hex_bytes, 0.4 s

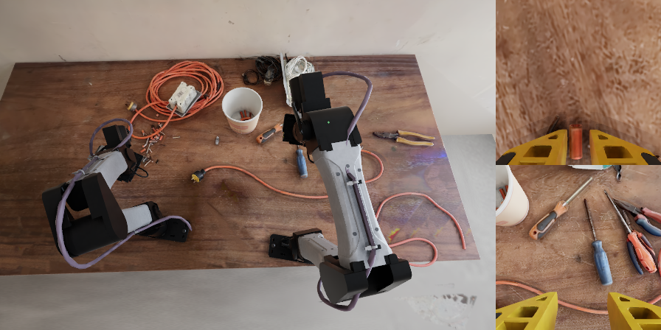R 136 572 305, 8 89 45, 99 -1 -15, 33. L -421 813 285, -42 89 15, 34 0 94, 14. Camera 826, 0 94 35, 100 0 0

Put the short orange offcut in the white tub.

800800800800800800A2F800800800800800800FFF
